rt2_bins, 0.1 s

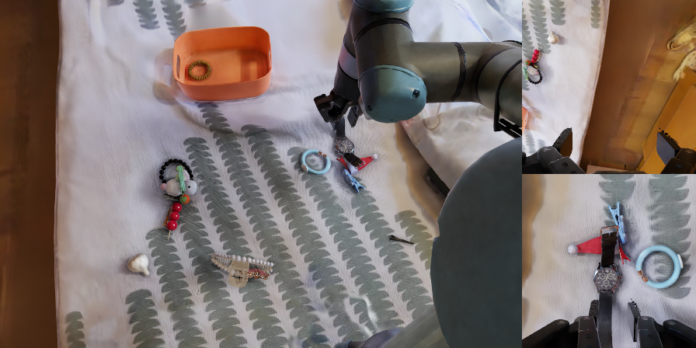R 479 -317 76, -1 1 -100, 11 99 1, 33. L 375 321 430, 48 1 -88, 1 100 2, 88. Camera 144 3 760, 39 -17 -91, -39 -92 0

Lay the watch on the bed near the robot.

0 128 128 128 128 128 129 160 128 128 128 128 128 128 0
